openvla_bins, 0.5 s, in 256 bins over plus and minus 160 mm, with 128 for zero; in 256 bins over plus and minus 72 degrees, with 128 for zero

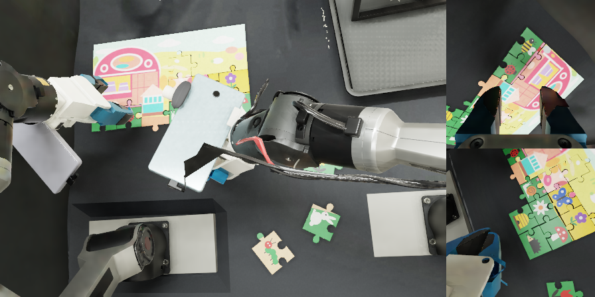R -19 21 667, -34 11 93, 41 -87 25, 0. L -196 -85 697, 14 -8 99, -68 -73 4, 51. Camera 703, -16 -21 -96

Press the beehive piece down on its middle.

114 96 162 131 142 122 0 128 128 128 128 128 128 98
